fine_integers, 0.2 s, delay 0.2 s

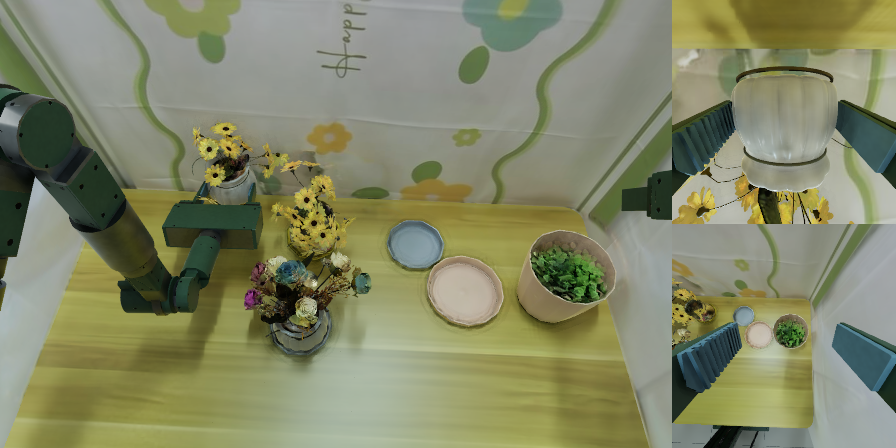R 386 -363 403, 56 2 -83, 4 -100 0, 86. L 604 220 88, 93 3 -36, -3 100 0, 86. Camera 64 -17 818, 55 3 -84, 6 -100 0
38611,-36307,40308,-29939,-546,-9160,8586,60407,22049,8753,-245,19352,222,8600

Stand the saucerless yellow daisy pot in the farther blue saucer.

38610,-36297,40315,-29938,-549,-9156,8586,59487,23250,15537,-2201,19137,1530,7302
